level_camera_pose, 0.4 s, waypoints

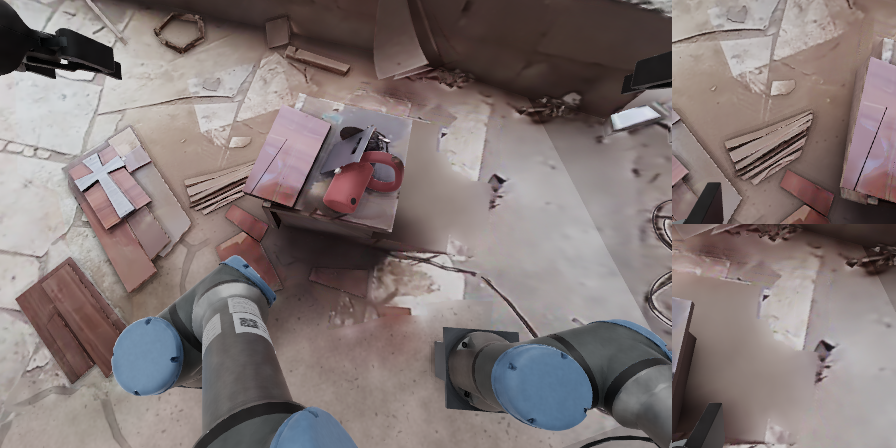R 394 329 279, 5 87 49, 100 -1 -7, 88. L -347 345 331, 3 89 46, 100 -1 -5, 88. Camera 758, -2 95 31, 100 2 0
R599582320505587549600499493088 L413586333503589546600499495088

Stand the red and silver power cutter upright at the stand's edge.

R596584320499587549600501500088
